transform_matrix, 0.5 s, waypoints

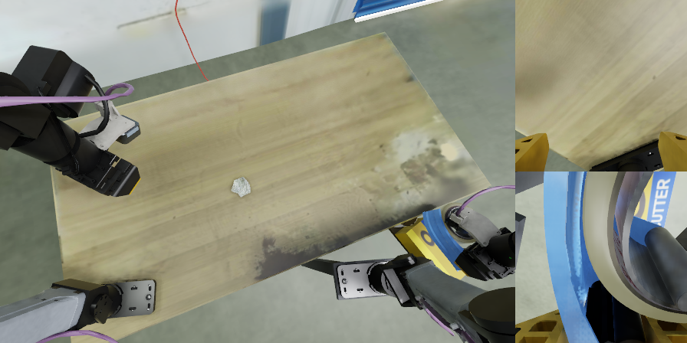R 34 -496 67, -17 -7 -98, 46 -89 -2, 39. L 241 247 172, 0 0 -100, -50 -86 0, 70. Camera 88 -6 610, 31 -5 -95, -7 -100 3
right matrix: 0.872 0.460 -0.167 0.034 0.455 -0.888 -0.066 -0.496 -0.179 -0.019 -0.984 0.067; gripper: 0.039
left matrix: 0.864 -0.504 0.003 0.241 -0.504 -0.864 -0.003 0.247 0.004 0.002 -1.000 0.172; gripper: 0.070

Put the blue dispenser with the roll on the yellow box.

right matrix: 0.849 0.505 -0.155 0.006 0.494 -0.863 -0.104 -0.521 -0.186 0.012 -0.982 0.059; gripper: 0.000
left matrix: 0.864 -0.504 -0.003 0.241 -0.504 -0.864 -0.002 0.247 -0.002 0.003 -1.000 0.173; gripper: 0.071
